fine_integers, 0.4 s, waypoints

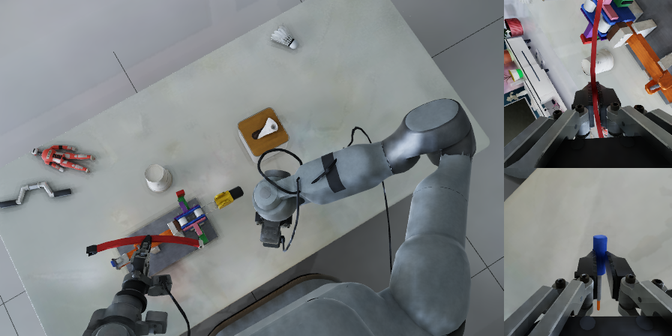R 265 -128 70, -2 1 -100, 56 83 0, 13. L 359 165 225, 67 -39 -64, -47 45 -76, 5. Camera 143 0 1365, 21 -12 -97, -48 -88 0
26540,-12777,7015,-9159,-29859,-93,1337,35871,16471,22475,-10731,22344,-9608,466

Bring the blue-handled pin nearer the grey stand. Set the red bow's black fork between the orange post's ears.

26473,-7715,6297,-8543,-30202,-59,0,37370,16468,24458,-9769,21338,-10224,0
